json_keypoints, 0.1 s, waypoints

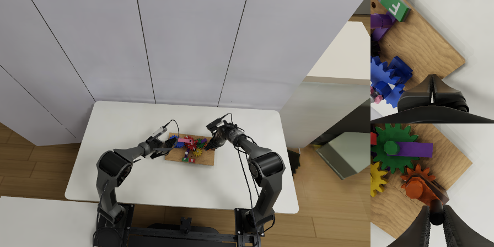R 353 -149 84, 14 9 -99, 60 -80 2, 13. L 335 103 33, 29 -19 -94, -55 77 -32, 0. Camera -95 6 1091, 49 0 -87, 3 -100 1
{"right": {"points": [335.9, -159.5, 202.3, 343.2, -135.8, 83.8, 363.0, -162.2, 84.3]}, "left": {"points": [299.8, 124.9, 145.4, 329.6, 110.4, 29.7, 340.6, 94.9, 36.2]}}

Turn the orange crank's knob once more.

{"right": {"points": [311.8, -133.1, 200.3, 318.7, -116.3, 81.3, 330.9, -132.1, 81.4]}, "left": {"points": [290.7, 130.4, 126.9, 311.7, 121.1, 8.7, 323.0, 105.3, 13.6]}}
